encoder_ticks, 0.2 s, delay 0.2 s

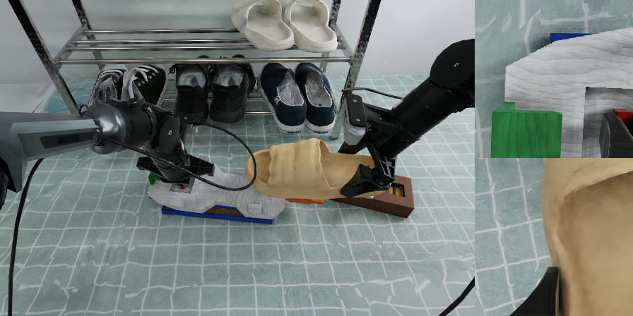R joints 9 99 -75 30 65 -84, 340 -157 138, 7 42 -91, 98 -18 0, 83. L joints -21 106 -70 5 36 -23, 392 146 54, 31 -4 -95, -13 -99 0, 8. Camera 2 35 527, 69 0 -72, -1 -100 0
2147,3171,1199,2386,2783,1098,83,1809,3251,1254,2103,2454,1787,8

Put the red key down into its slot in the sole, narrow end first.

2147,3171,1199,2386,2783,1098,60,1810,3251,1249,2099,2462,1792,19
